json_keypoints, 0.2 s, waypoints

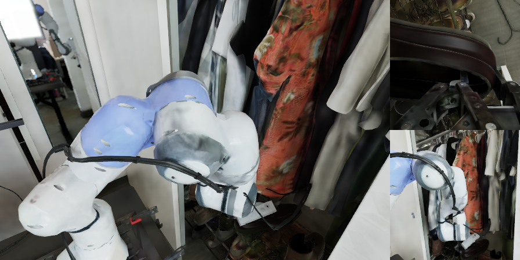R 503 -101 -61, 16 7 -98, -95 28 -14, 32. Camera 8 -481 737, 48 69 -54, 82 -57 0
{"arm": {"points": [482.8, -109.2, 57.3, 527.4, -108.5, -57.1, 477.7, -93.7, -64.4]}}

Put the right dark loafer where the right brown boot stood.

{"arm": {"points": [477.8, -107.1, 77.9, 508.8, -102.7, -38.4, 489.8, -97.3, -41.5]}}
